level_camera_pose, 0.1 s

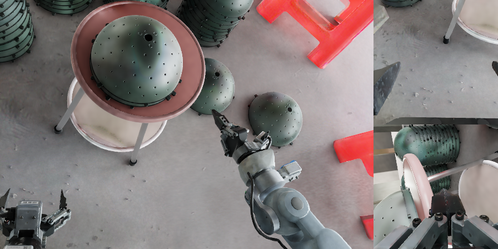R 332 732 337, -36 37 85, 14 93 -34, 0. L -58 813 133, -2 59 81, 100 -2 3, 101. Camera 1028, 31 88 36, 94 -33 0
R583683334464537585514593466000 L485703283498559581600498503101

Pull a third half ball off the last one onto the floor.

R575676333450537579520593469000
